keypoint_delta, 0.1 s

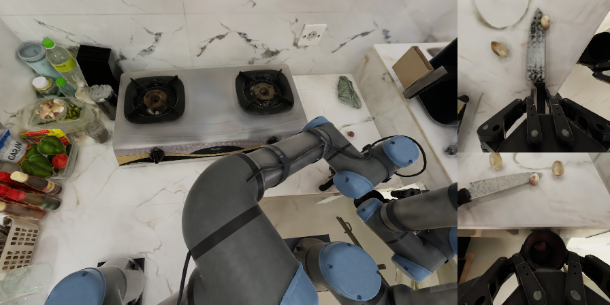R 606 794 173, -7 84 53, 99 0 13, 70. L 440 726 237, 2 100 9, 55 6 -83, 26. Camera 754, 4 91 42, 100 -5 0

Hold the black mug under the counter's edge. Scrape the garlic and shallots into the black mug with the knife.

R500500500540500505461500495 L501496502486499517519502477
